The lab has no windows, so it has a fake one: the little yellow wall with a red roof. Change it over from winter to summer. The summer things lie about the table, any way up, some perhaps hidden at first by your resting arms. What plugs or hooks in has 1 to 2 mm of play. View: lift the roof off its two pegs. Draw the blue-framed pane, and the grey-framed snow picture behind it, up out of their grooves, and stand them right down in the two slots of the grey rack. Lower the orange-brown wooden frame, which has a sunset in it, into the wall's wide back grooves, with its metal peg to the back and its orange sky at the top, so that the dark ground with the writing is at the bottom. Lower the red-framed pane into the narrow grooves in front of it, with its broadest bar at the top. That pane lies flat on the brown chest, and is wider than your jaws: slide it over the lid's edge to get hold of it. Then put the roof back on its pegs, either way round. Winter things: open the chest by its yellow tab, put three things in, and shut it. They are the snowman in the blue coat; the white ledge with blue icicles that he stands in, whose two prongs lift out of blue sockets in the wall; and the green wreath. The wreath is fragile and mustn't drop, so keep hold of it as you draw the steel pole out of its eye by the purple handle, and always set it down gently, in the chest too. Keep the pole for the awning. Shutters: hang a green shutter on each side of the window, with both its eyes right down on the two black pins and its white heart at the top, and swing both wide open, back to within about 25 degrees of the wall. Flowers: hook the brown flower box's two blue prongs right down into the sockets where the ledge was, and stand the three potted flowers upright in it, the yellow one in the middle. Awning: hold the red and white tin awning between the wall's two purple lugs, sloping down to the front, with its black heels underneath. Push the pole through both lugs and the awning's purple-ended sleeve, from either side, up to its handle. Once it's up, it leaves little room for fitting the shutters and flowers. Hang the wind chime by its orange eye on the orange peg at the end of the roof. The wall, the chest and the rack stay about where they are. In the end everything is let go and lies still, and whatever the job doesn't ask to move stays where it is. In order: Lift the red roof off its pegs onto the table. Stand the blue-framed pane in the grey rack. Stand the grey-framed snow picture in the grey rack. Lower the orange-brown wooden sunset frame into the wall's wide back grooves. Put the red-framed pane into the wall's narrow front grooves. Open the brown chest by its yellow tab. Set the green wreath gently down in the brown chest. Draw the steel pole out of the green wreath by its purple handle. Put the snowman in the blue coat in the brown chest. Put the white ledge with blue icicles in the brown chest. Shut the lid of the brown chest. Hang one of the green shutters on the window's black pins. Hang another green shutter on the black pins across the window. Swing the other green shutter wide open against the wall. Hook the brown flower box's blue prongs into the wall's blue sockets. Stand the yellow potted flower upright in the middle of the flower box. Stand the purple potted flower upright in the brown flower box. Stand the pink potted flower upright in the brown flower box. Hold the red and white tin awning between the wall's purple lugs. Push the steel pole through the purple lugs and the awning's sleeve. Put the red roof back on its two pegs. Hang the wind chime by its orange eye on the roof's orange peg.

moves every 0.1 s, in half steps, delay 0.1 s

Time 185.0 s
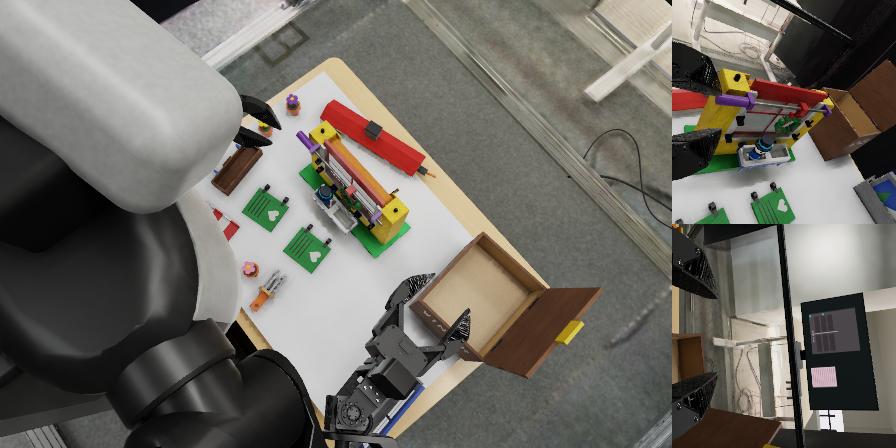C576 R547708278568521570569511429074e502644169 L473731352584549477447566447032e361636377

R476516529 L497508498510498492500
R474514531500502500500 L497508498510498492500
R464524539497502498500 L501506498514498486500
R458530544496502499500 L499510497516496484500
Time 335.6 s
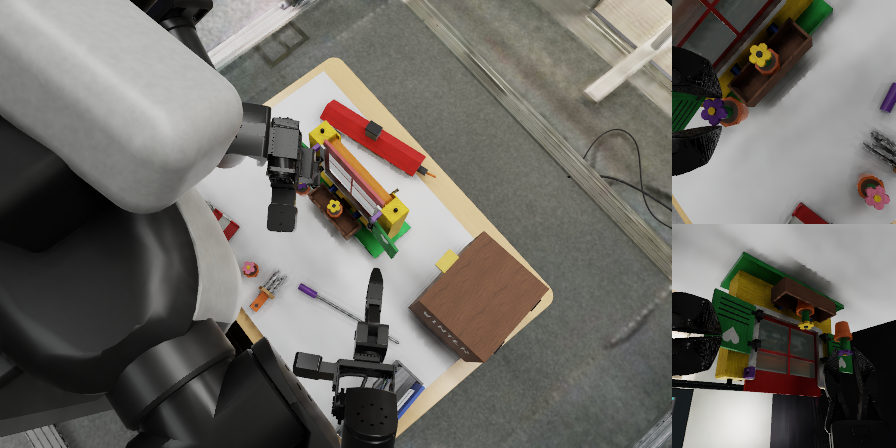C576 R521742290511534593504406534000e520648181 L485752335503599510400503508027e425659378

L524504497
L524504497
L524502497501498498500
L521502497
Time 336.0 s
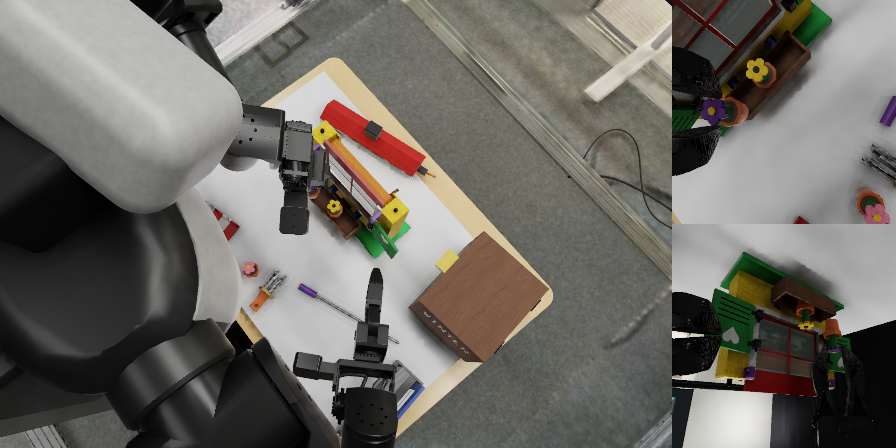C576 R521742290511534593504406534000e520648181 L489753334504599511400503507027e428660376

L518502498
L518502498
L518502498
L518502498
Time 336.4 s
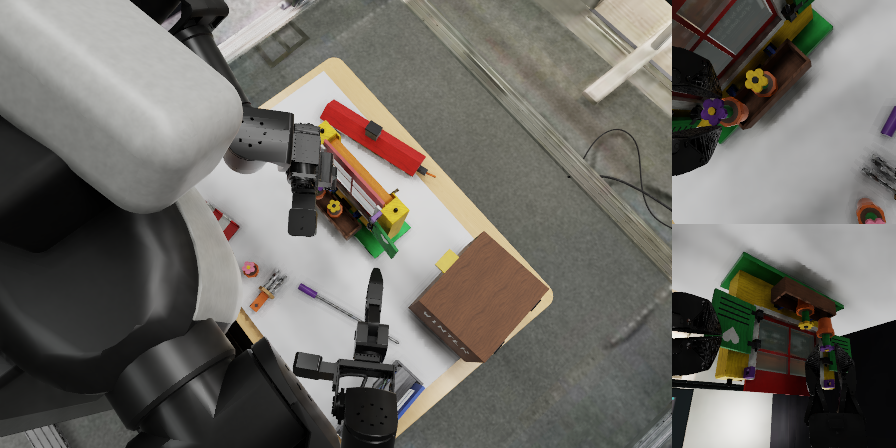C576 R521742290511534593504406534000e520648181 L492754334504599511400503507027e431660375

L513500499
L507498500
L503498499
L503498499
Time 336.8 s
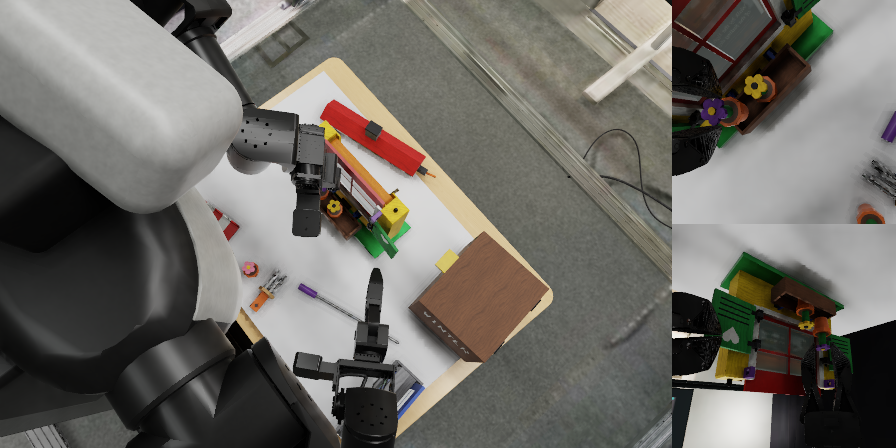C576 R521742290511534593504406534000e520648181 L493754334504599511400503507027e431661374

L503498499
L503498499
L503498499
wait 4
L500510500503500499500
L500518500505500496500
L493528496
L491528496
L494522498
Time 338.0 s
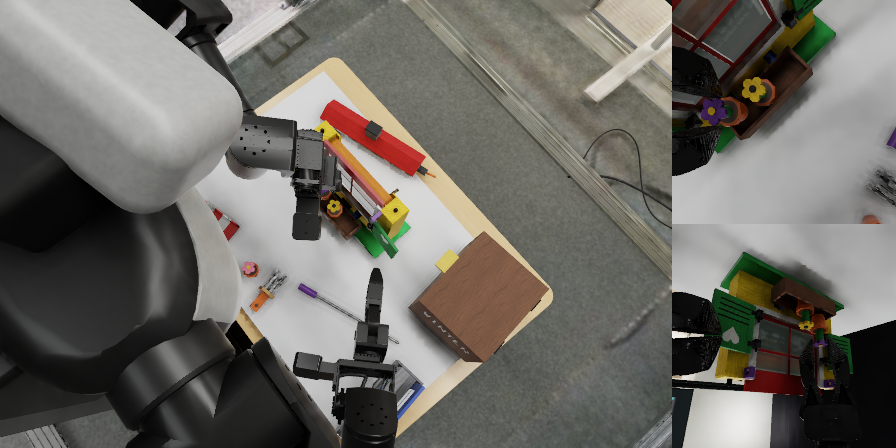C576 R521742290511534593504406534000e520648181 L495757334507599513400506508027e431662373

L492524502
L495518497
L495518497
L495514497
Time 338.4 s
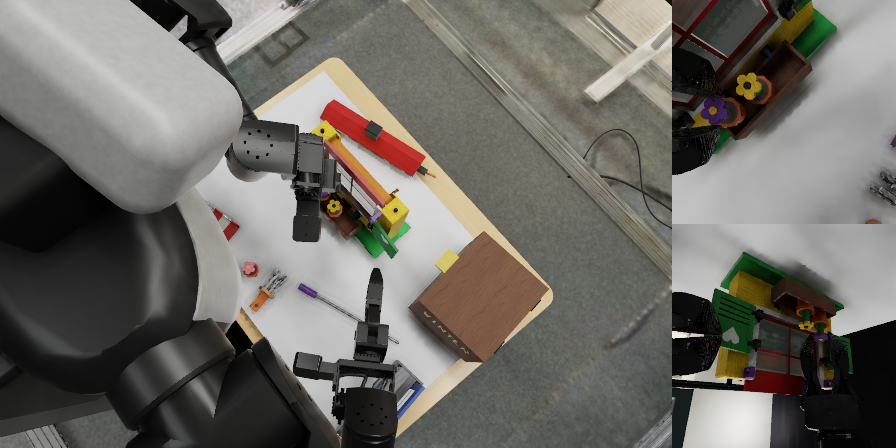C576 R521742290511534593504406534000e520648181 L494760335506599513400505507026e431663371

L495512497
L498512496
L495510497
L497504498
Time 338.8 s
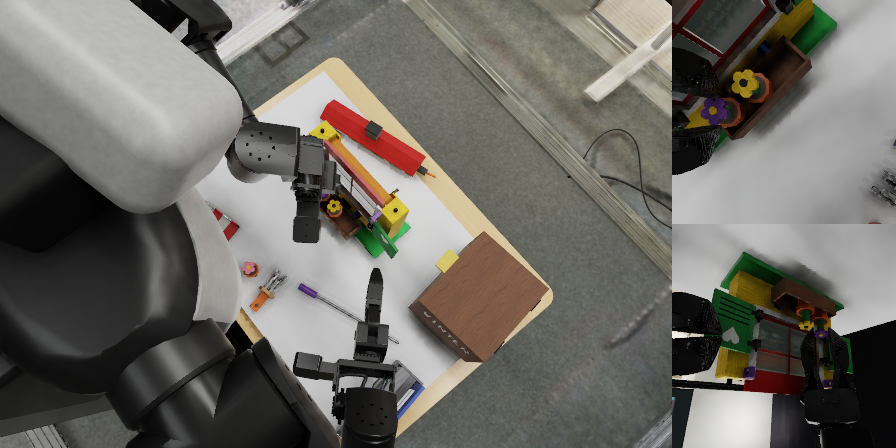C576 R521742290511534593504406534000e520648181 L494762335506599513400505507026e431664371

L498502496
L497502498
L497502498
L497502498
L497502498
L497502498
L497502498
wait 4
L500500500499500502514
L500500500499500502514
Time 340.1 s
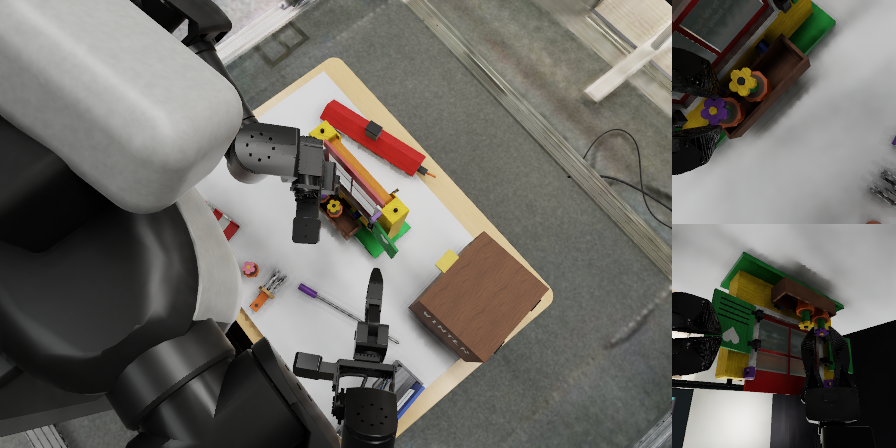C576 R521742290511534593504406534000e520648181 L493763334505599513400504507028e431664371

L503500502500500500511
hold
hold
hold
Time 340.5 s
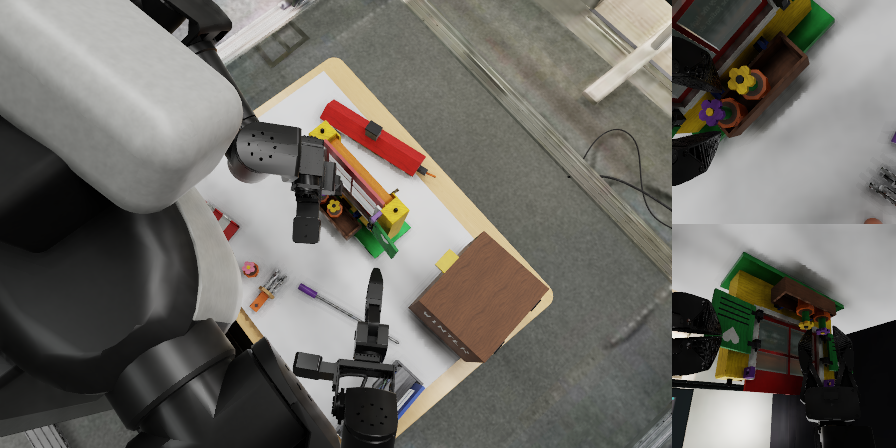C576 R521742290511534593504406534000e520648181 L493763334505599513400504507039e431664371

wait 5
L499476497
L497452493
L492452490499500497506
L486462488497498498506
L468484479488492499505
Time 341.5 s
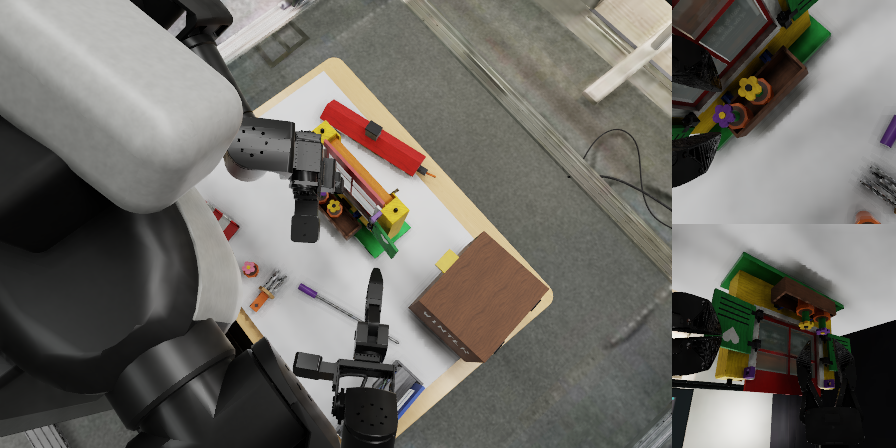C576 R521742290511534593504406534000e520648181 L492754332506599511400505506043e429662373

L460498473481488499500
L443510462474486499500
L440512457471484497500
L454508472481488499500
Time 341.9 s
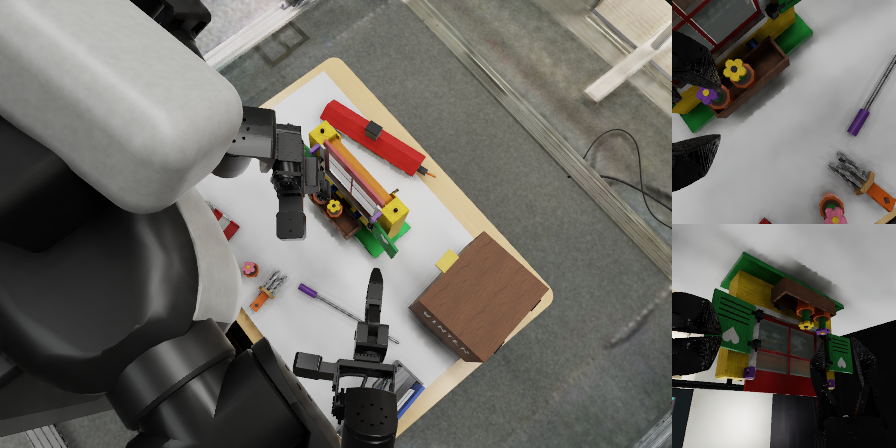C576 R521742290511534593504406534000e520648181 L484754325508600495400508496045e419664375

L457506471481488499500
L450508459473484497500
L455510474481488499500
L456508476483488501500
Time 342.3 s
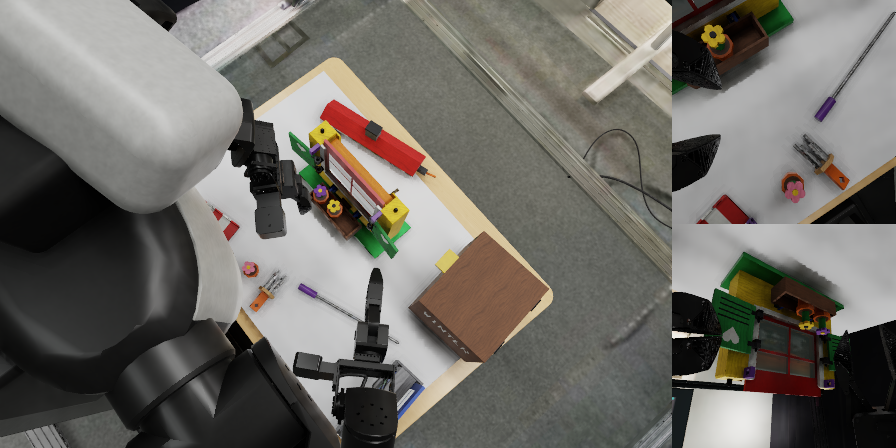C576 R521742290511534593504406534000e520648181 L475756319510598482401508486045e406665375

L451508462475484498500
L456508473481490499500
L456508476481488499500
L451506465475484498500
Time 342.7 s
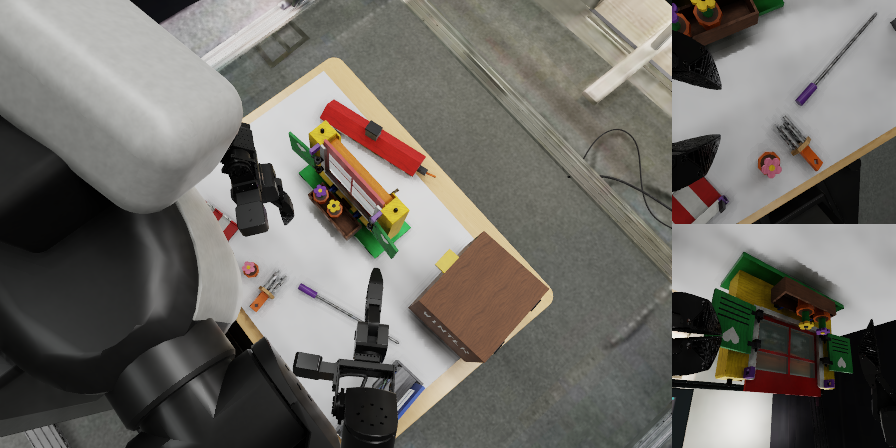C576 R521742290511534593504406534000e520648181 L468757311515593467403508476045e394665374

L452508475483490501500
L462508482486492500500
L465506477484490499500
L461510483487490501500e456490490
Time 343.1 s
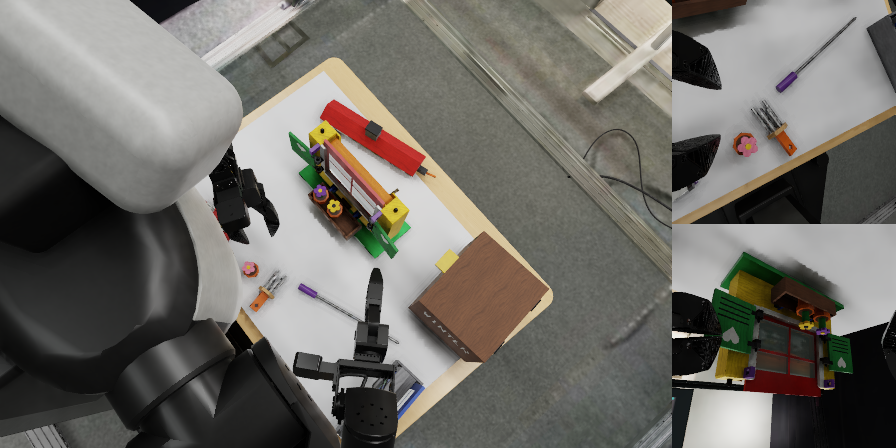C576 R521742290511534593504406534000e520648181 L460758306519588456405505468045e385662374

L467508485487492501500e465492491
L478506493492494502500
L482506498496496502500
L484504492496496499500
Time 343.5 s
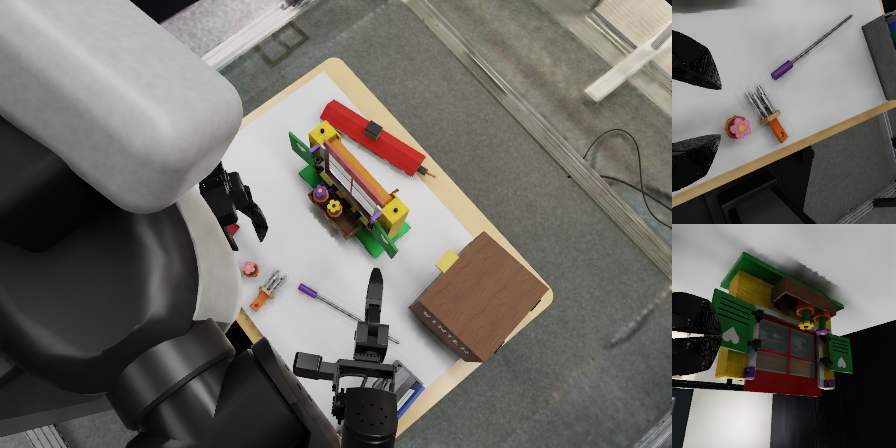C576 R521742290511534593504406534000e520648181 L457759303521585451407503464045e380661373

L481504492494496501500
L481504492494498501500
L484504494496496499500
L481506492494496501500
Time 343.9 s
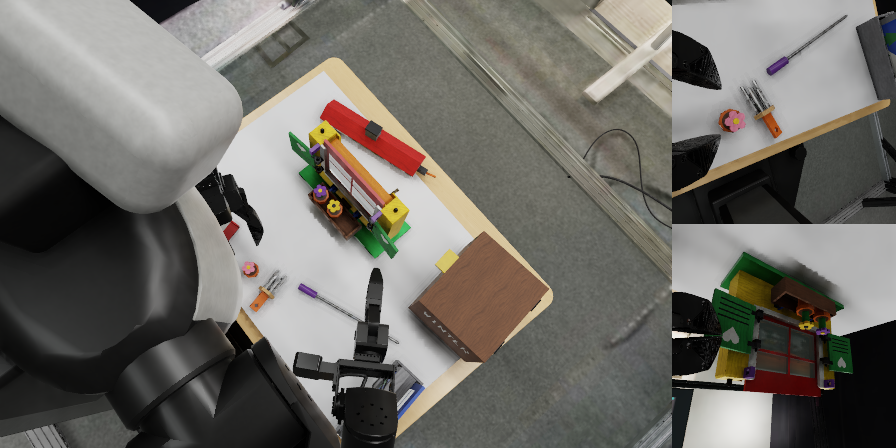C576 R521742290511534593504406534000e520648181 L454759301524582448408502461045e378660373

L482506495
L490504501
L494502501
L494502501
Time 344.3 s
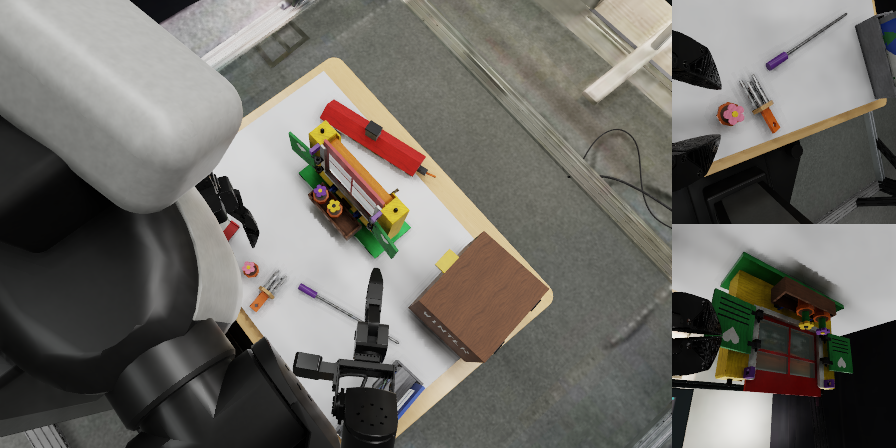C576 R521742290511534593504406534000e520648181 L453760300523582447408501460045e377659372

L494502501
L494502501
L494502501
L494502501
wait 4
L505518489
L509532479
L508532474
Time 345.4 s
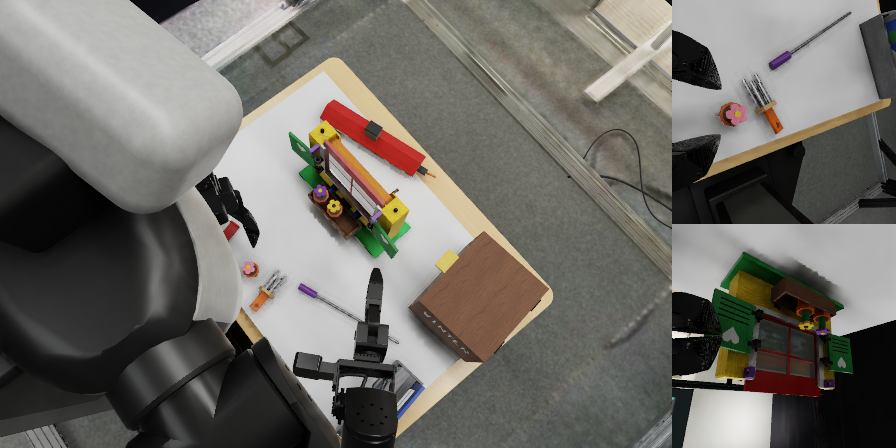C576 R521742290511534593504406534000e520648181 L453763299523582448408501460045e377661371

L506526477497498501500
L505522482
L502518482
L503514485
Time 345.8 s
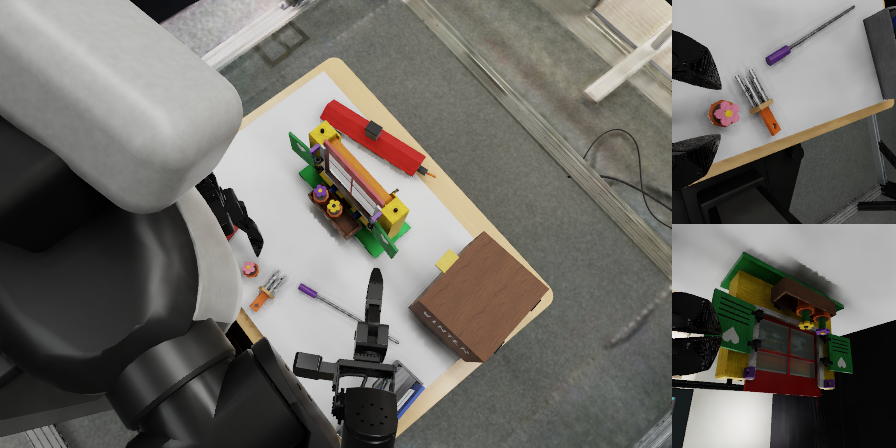C576 R521742290511534593504406534000e520648181 L454768296524582448409500459045e380665368

L504510486
L502506489
L502508489
L503510488
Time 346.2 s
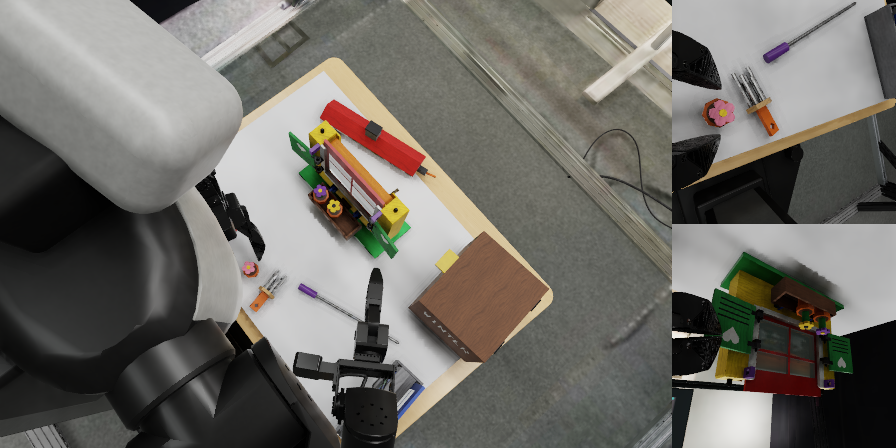C576 R521742290511534593504406534000e520648181 L455770295524582448409500459045e381667367

L503508488
L501504491500502500494
L501502496500502500494
L501500496500500500493
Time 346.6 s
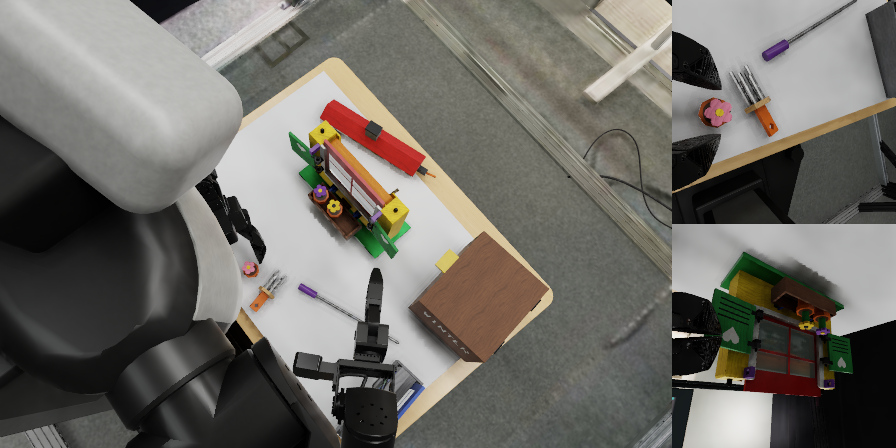C576 R521742290511534593504406534000e520648181 L455771294523582447409500460041e381668366

L502498497500500500495
L502498497
L502498494
L502498494
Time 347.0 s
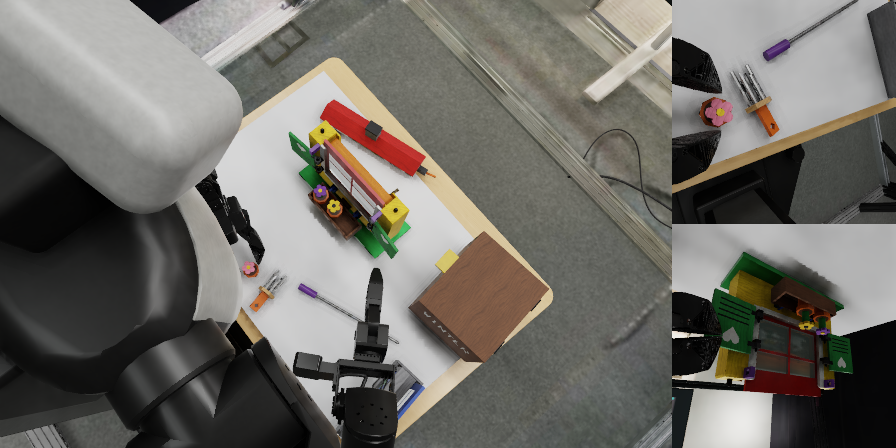C576 R521742290511534593504406534000e520648181 L455771294524582448409500459037e381668366

L502498494
L501498496
L501498496500500500494
L501498498500500500494
L501498496498502499489
L501498496498502499489
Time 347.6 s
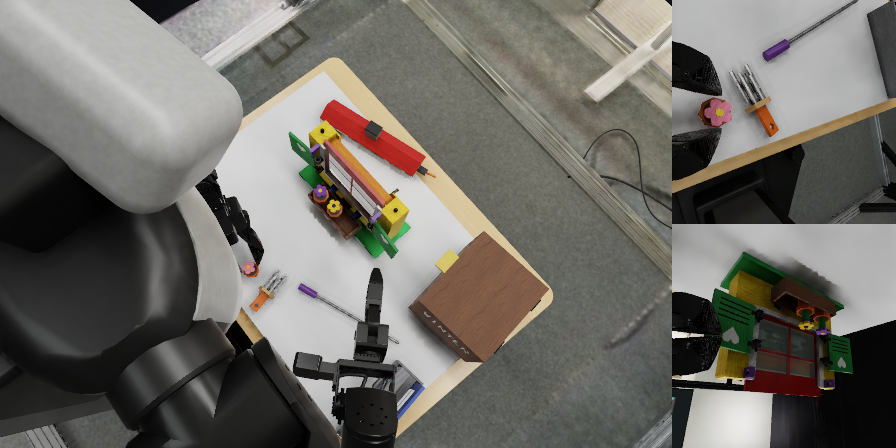C576 R521742290511534593504406534000e520648181 L455771293524582447409501460030e381668366

L500500500500500500489
L500500500500500500489
L500500500500500500494
L500500500500500500494
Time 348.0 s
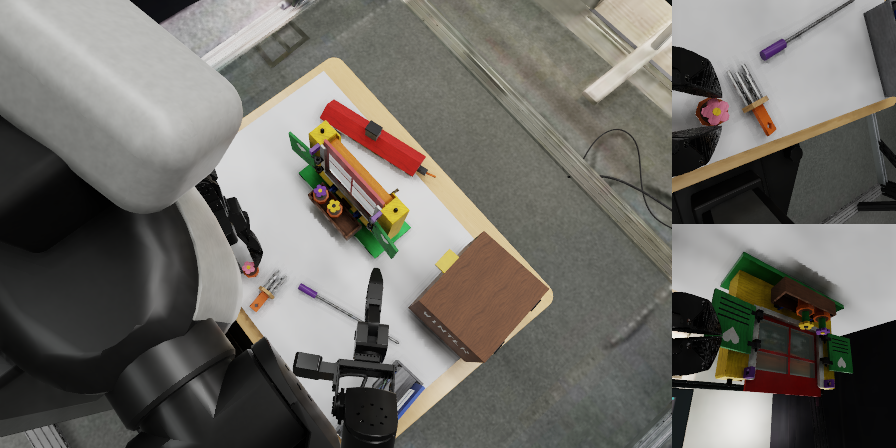C576 R521742290511534593504406534000e520648181 L455771293524582447408501460027e381668366

L500500500500500500494
L500500500500500500504
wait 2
L500474500
L500446500
L514438504498498499500
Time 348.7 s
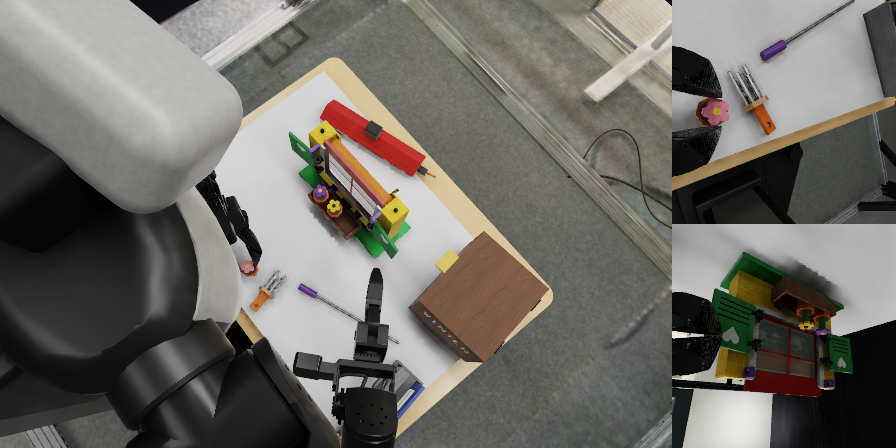C576 R521742290511534593504406534000e520648181 L455766293523582448409500460027e381667367

L527444511499494497500
L549462523502488497500
L563474528499484497500
L564480526501484496500
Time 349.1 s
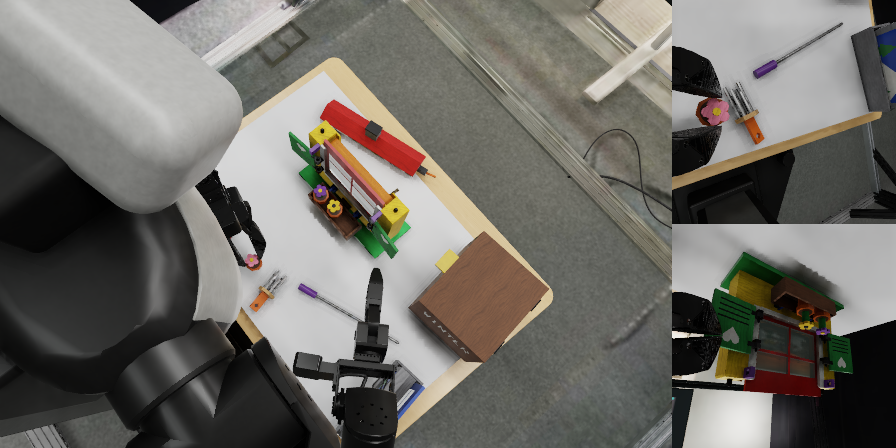C576 R521742290511534593504406534000e520648181 L462758297527582449412500453027e380665369

L566482527502484497500
L567480526499484497500
L575478531501482496500
L552486523502488497500
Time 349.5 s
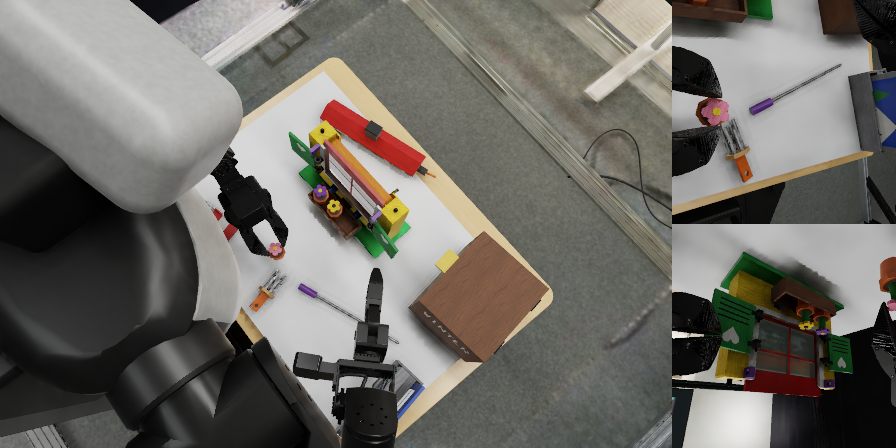C576 R521742290511534593504406534000e520648181 L474755302534582454418502442027e384668367

L552486520499488497500
L560484526499484497500
L575480536502482497500e522524478
L550484522501488498500e515518481
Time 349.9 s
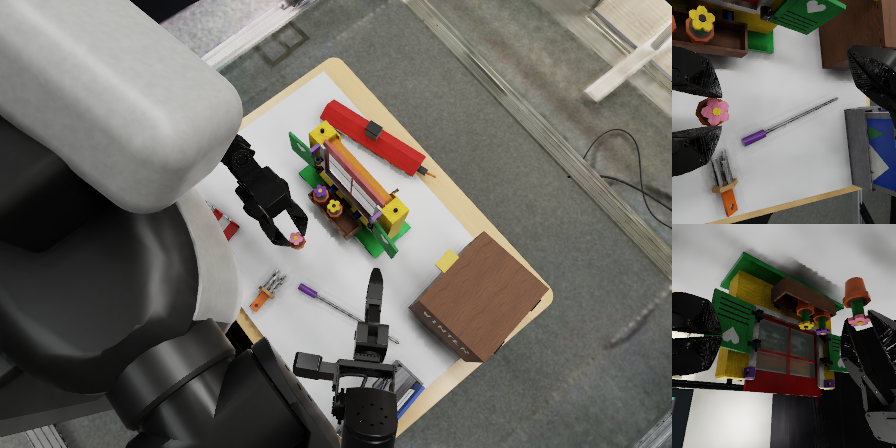C576 R521742290511534593504406534000e520648181 L485753308539582458424503435027e388671365

L550486519499488497500
L558486524499484497500
L571480531501482496500
L549484521499488497500
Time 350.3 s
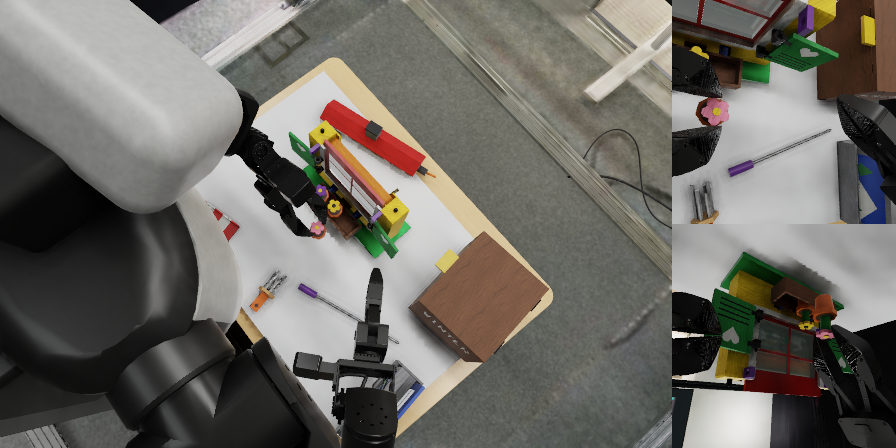C576 R521742290511534593504406534000e520648181 L496751312545581463432504427027e392674362

L541488518499490497500
L541494518500488500500
L541492518501488498500
L534490513499492497500
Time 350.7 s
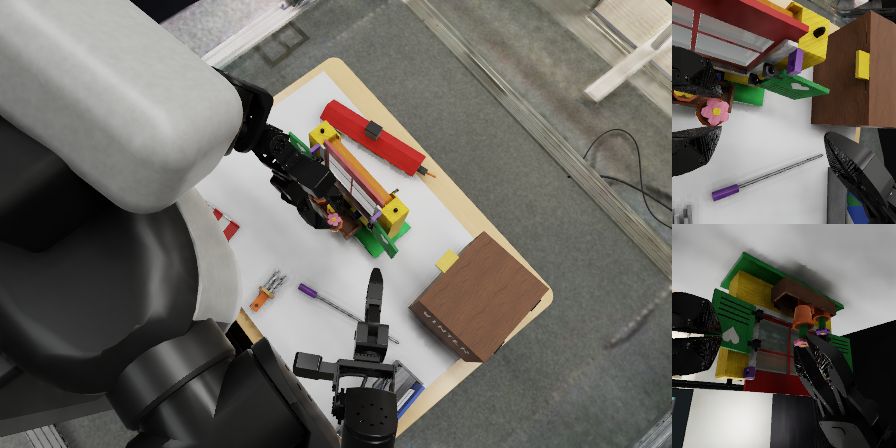C576 R521742290511534593504406534000e520648181 L503749315548581466437505422027e396677360

L521494509
L514504507500494500500
L511510505500494500500
L509512501500494500500
